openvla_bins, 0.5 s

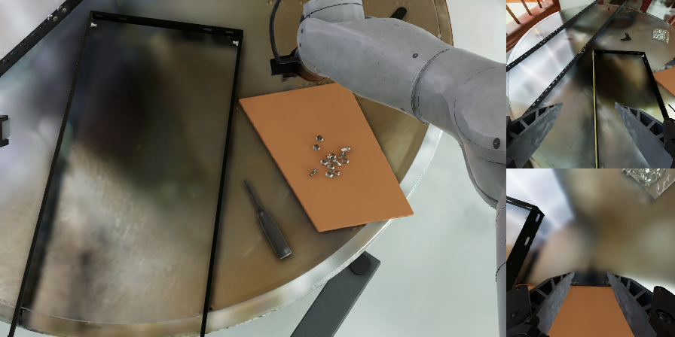R 91 -170 977, -6 3 100, 98 -17 7, 49. L -360 -59 729, 8 -22 97, 99 10 -6, 83. Camera 874, 0 -37 -93

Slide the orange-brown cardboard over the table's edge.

134 148 129 128 129 130 204 128 128 128 128 128 128 255
